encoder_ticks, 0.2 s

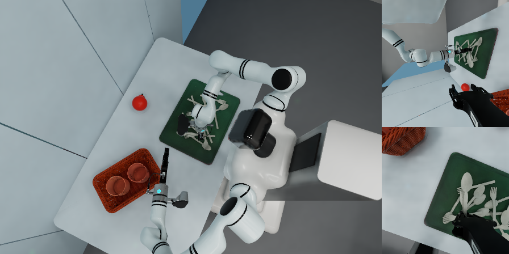R joints 63 102 -159 -86 -118 -68 -114, 220 -82 54, -4 1 -100, 31 -95 -3, 8. L joints -24 -62 159 81 -20 51 70, 312 110 259, 32 -90 -29, 7 33 -94, 62. Camera 138 242 1312, 11 -26 -96, -92 -39 0
2763,3205,241,1070,700,1278,748,8,1774,1340,3853,2968,1824,2625,2842,62

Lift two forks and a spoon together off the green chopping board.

2742,3177,227,1033,684,1301,711,0,1774,1340,3853,2968,1824,2625,2842,62
